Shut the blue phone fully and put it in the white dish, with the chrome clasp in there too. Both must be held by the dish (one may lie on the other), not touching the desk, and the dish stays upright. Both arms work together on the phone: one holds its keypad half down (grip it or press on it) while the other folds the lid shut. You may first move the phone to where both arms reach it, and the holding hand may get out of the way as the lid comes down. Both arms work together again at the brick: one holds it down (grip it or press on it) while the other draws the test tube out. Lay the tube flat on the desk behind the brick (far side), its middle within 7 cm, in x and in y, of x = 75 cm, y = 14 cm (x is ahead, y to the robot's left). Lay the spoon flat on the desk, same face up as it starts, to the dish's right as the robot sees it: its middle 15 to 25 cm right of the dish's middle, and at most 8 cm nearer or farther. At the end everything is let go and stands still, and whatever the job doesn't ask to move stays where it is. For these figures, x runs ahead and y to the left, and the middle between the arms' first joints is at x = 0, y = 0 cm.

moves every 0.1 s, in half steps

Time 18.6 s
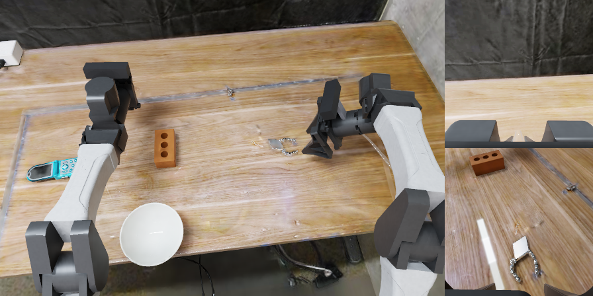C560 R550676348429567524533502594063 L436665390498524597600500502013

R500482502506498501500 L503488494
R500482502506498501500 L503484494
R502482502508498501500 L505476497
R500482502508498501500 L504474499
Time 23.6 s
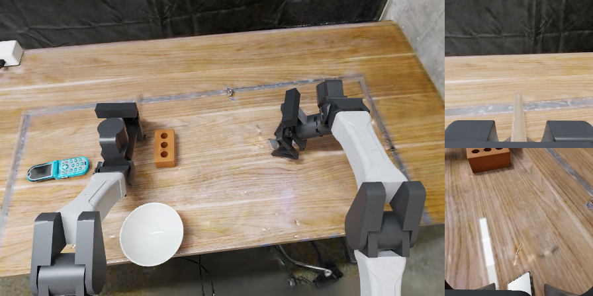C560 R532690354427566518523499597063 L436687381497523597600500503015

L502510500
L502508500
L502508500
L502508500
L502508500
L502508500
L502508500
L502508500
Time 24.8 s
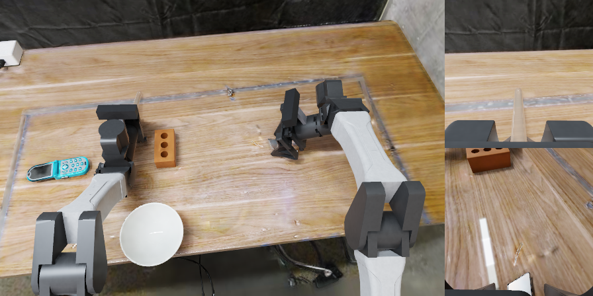C560 R532690354427566518523499597063 L436689381497524597600500503015

L502492502
R500500498500500500493 L502492502502500500531
R500500498500500500493 L502492502502500500531
R500498498500500500487 L502492502502500500518
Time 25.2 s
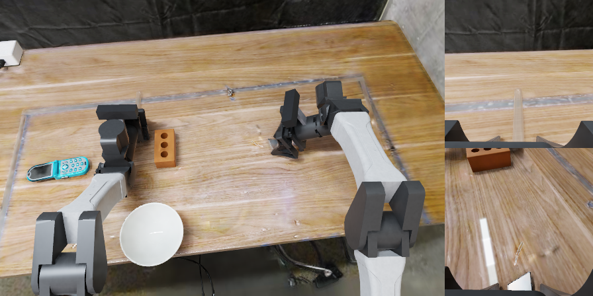C560 R532690354427565518523499597051 L436689381497524597600500503046

R500496500500500500487 L502494502
R500496500500500500487 L501464504504500499500
R500496500500500500487 L501432506508500499500
R500496498500500500487 L501430506508500499500
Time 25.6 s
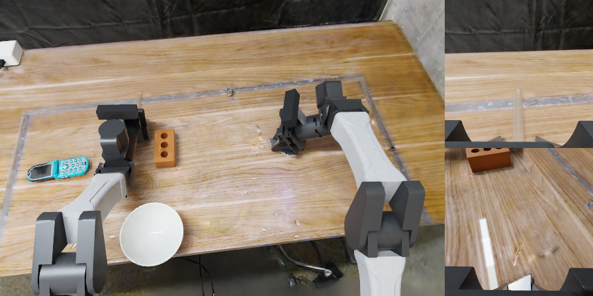C560 R532690354426565518523499597031 L436689381497524597600500503045

R502496500500500500487 L501400508512500500500
R502496500500500500493 L503370510514500500500
R502496500500500498487 L503364510518500501500
R500474502504500499493 L502358514522500499500
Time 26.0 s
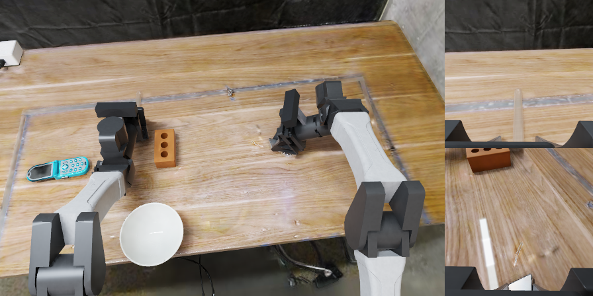C560 R532690354426565518523499597029 L436687380497526597600500503045

R499454506506500499493 L500360516522500499500
R490426499510500499493 L499382510518502501500
R479400493514500500490 L499398506514502500500
R473384488516500500490 L499406504514502500500
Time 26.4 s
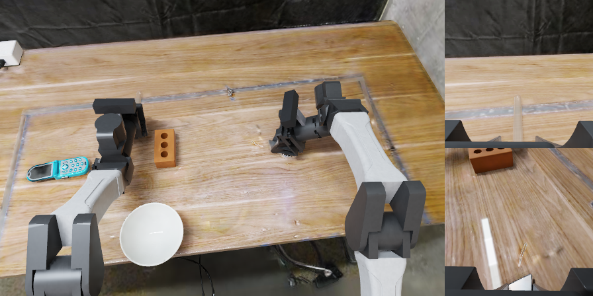C560 R530689352427566517523501597029 L436684380498525597600500502045

R457372479518500501490 L490402497512506502500
R449372474518502501490 L483400489512510504500
R445382464514502502490 L476398482510512503500
R440394457510502501490 L466404473507514507500
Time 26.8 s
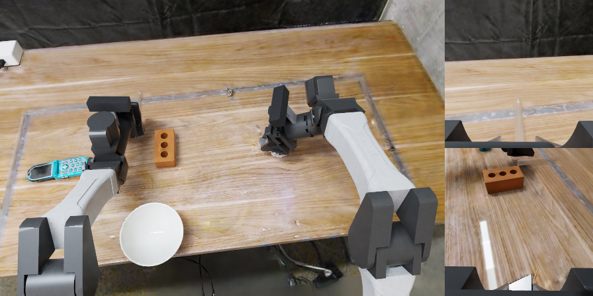C560 R521678347426565519522497598029 L434680379502525597600499498045

R442404453508504501490 L465412465505518509500
R442408453508504501490 L465416461504522511500
R461418466508504503490 L478422471507518509500
R460418468510504503490 L480422469507520509500
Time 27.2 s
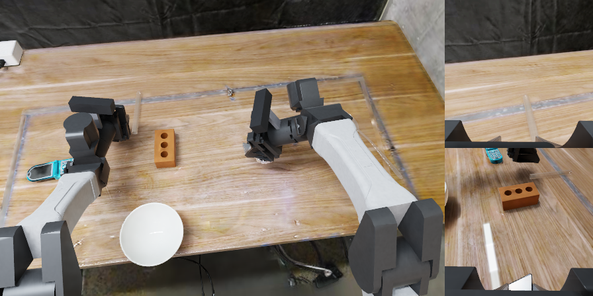C560 R511672340426565518521497598029 L428677374508528596600502491045

R455420463510506503490 L481426465505522509500
R450416454508506503490 L476426458503524510500
R457418463508504503490 L476424468507518509500
R455420463510504503490 L474422468508518511529
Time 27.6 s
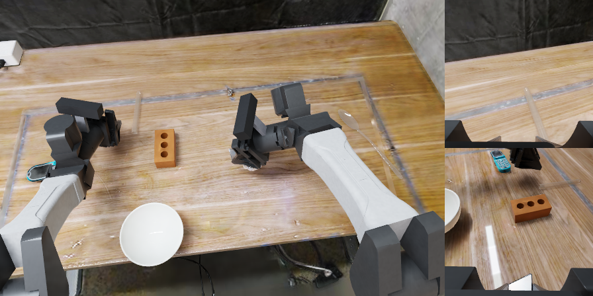C560 R502668333426564518521497598029 L424676369516531594598503483051

R453424461510506503490 L477426462506522511529
R448426452508508501490 L474430456504524511516
R459430462508506503490 L479430467507520509500
R457430461506508501490 L476424468508520511500
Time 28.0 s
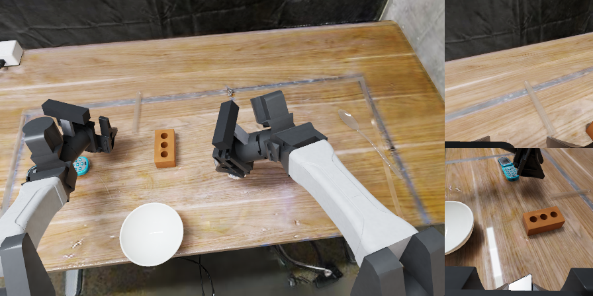C560 R493664326426565518521497598029 L419675363523535591596504474074

R455432461506512499490 L477422466508522511500
R450434456506514499490 L473416464510524514500
R461436466506512501490 L475414474512518512500
R457436463506514499490 L473404478516520514500
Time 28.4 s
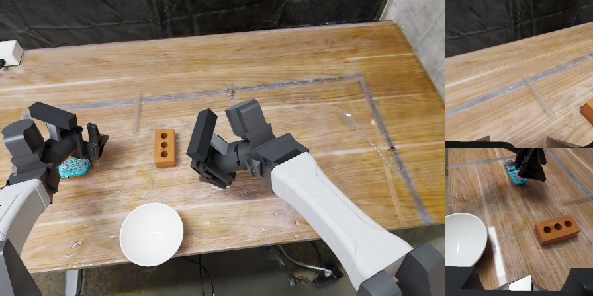C560 R483662319428567519524498597029 L415674357530539587594504466074

R455438465504518499490 L473396478516522516500
R449436462505524497490 L465384479519524519500
R460438468506518499490 L465376493526518518500
R458444472506520499490 L465382489524518518500
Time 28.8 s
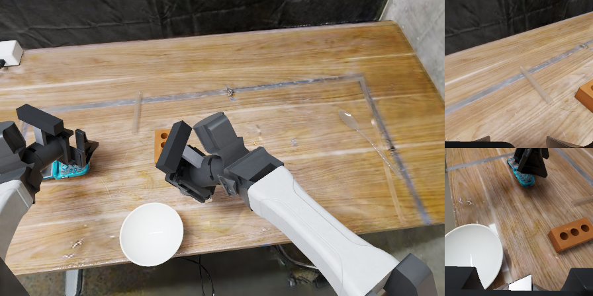C560 R474662311433572520529500596029 L410672353537542583590505458074

R455450475506522499490 L469400479518522517500
R447456474505524497490 L468416473514524518500
R454452481506520499490 L468416483518520517500
R448464482504520499490 L466434485516520516500
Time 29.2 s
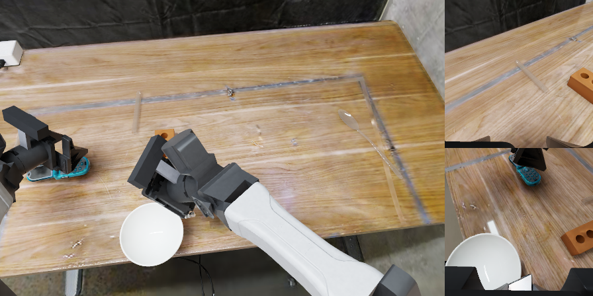C560 R466662304438575524535500594029 L405671347543545578586505450074

R448482484503522496490 L467460479510522514500
R444500484499524494490 L463484474504522513500
R455500487499520496490 L466490485506518511500
R455508489501518496490 L462494482506520513500
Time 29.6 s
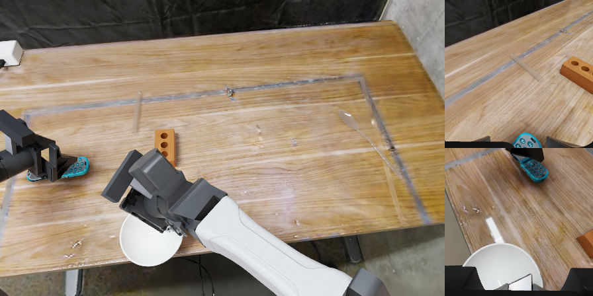C560 R457667298445579525542500591029 L401672341549549572581504442074

R454512497502518498490 L463488476506522513500
R449518501504520499490 L457478474508524515500
R464530497503516496490 L451472479514524516500
R482530495501514496490 L454472483515524518500
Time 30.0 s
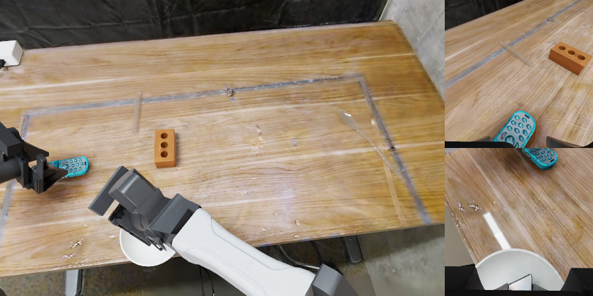C560 R452677294451583527547500588029 L396673334555553564575501434074

R496524501500512498490 L461478488516522516500
R504522503500510498490 L469480493514518516500
R508522501499506496490 L476480500514514514500
R506520501 L476480499512512512500
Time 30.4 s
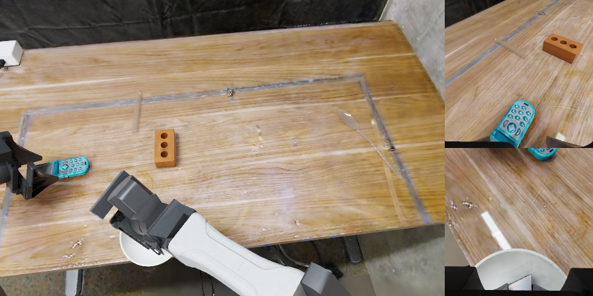C560 R452681294453584528551500586029 L393674331559555560570503428074

R502514502 L475482492511512510500
R500504502 L474482496511510510500
L480488501511506510500
R500496502 L488492502509504507500
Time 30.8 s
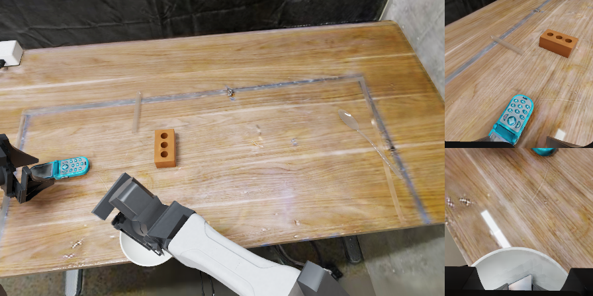C560 R452683294454584528551500586029 L391674329560555558567505426074

R499496504 L496496499506502503500
R500496502 L498502498
R500496502 L501506494500502500500
R500496502 L501504492
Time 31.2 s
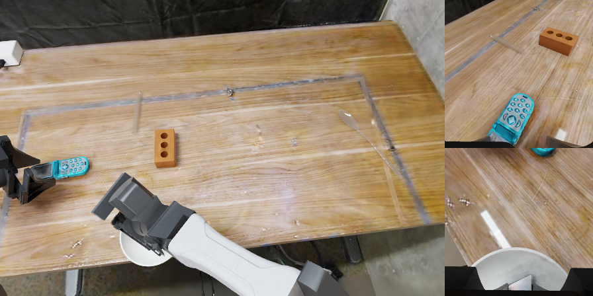C560 R452683294454584528551499586029 L391676329560555558567505426074

R500496502 L499496496
R500496502 L498496498
R500496502 L498496498
R500496502 L498496498
R500496502 L498496498
R500496502 L498496498
R500496502 L498496498
R500496502 L498496498
R500496502 L498496498
R500496502 L498496498
R498496502 L498496498
R500496502 L498496498
R498496502 L498496498
R498496500 L513504508497502504500
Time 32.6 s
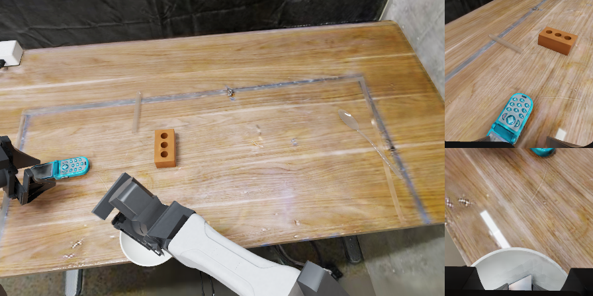C560 R452683294454584528551499586029 L391676329560555557566505425074

R498496502 L530512517493502505500
L539510540494502513500
R498496502 L548508562495502519500
R498496502 L551520564491500519500
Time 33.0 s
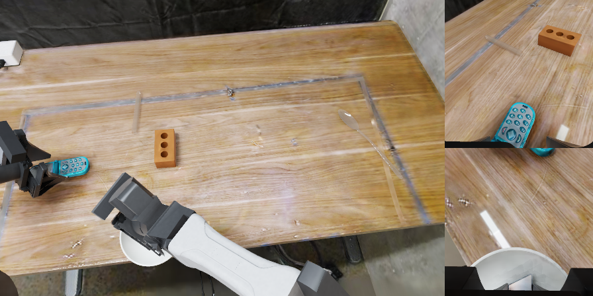C560 R452683294454584528551499586029 L397678335559559555563509423074

R498496500 L542528559491496519500
R498496502 L519520537492492513500
L506524515491492509500
R498496502 L503526507491492505500
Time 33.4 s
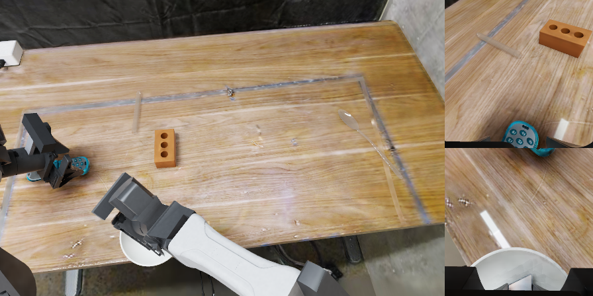C560 R452683294454584528551499586029 L403682341556563553562509422074

L502528502492494503500
R498496500 L507536495488494500500
R498496502 L511538494488496498500
L511536494490496499500
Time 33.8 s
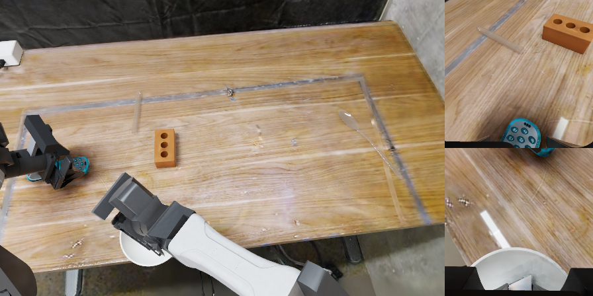C560 R452683294454584528551499586029 L402686340555565552564508423074

R498496502 L512528498492498501500
R498496502 L512522500492498501500
R498496502 L506514501
L498510500498498502500
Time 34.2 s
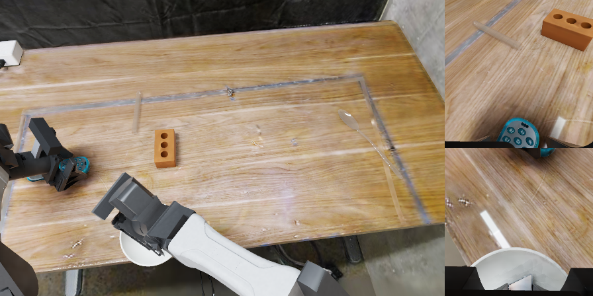C560 R452683294454584528551499586029 L403689340556565551564506423074

R498496502 L490504501
L492500501
L496500501
R498496502 L496500501
L496500501
L496500501
L496500501
L496500501
L496500501
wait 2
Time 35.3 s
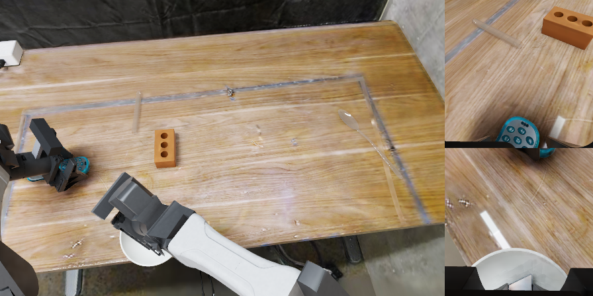C560 R452683294454584529551499586029 L403689340555566551564506423074

hold
hold
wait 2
L500496502502500500494
L500498502502500500494
